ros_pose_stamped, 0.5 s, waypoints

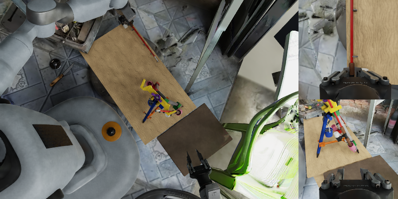R 434 -297 339, 28 73 -62, 93 -36 0, 39. L 605 444 192, 16 1 -99, -99 1 -16, 14. Camera 279 -181 1424, 13 17 -98, 81 -58 0
right_pose: {position: {x: 0.4337, y: -0.2971, z: 0.3393}, orientation: {x: -0.744, y: -0.508, z: -0.359, w: 0.246}}
right_gripper: {position: 0.0390}
left_pose: {position: {x: 0.6055, y: 0.4440, z: 0.1921}, orientation: {x: -0.702, y: 0.708, z: -0.052, w: 0.063}}
left_gripper: {position: 0.0141}

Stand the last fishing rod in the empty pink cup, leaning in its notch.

right_gripper: {position: 0.0399}
left_pose: {position: {x: 0.5466, y: 0.2923, z: 0.2809}, orientation: {x: -0.662, y: 0.694, z: -0.242, w: -0.146}}
left_gripper: {position: 0.0000}
